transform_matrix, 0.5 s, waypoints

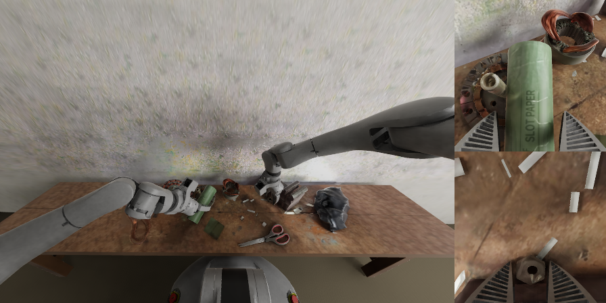R 506 -218 17, 11 -18 -98, 86 51 1, 45. L 439 160 61, 51 -28 -81, -48 -88 0, 82. Base. Camera 42 26 638, 84 1 -54, 1 -100 0
right matrix: -0.500 0.859 0.114 0.506 0.840 0.513 -0.177 -0.218 -0.210 0.008 -0.978 0.017; gripper: 0.045
left matrix: 0.715 -0.478 0.510 0.439 -0.388 -0.878 -0.279 0.160 0.582 0.002 -0.813 0.061; gripper: 0.082
base: 0.000 0.000 0.000

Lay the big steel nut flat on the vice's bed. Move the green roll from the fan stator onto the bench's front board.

right matrix: -0.500 0.858 0.115 0.506 0.840 0.513 -0.177 -0.219 -0.211 0.008 -0.978 0.015; gripper: 0.046
left matrix: 0.714 -0.478 0.512 0.442 -0.387 -0.878 -0.280 0.159 0.583 0.002 -0.812 0.059; gripper: 0.084
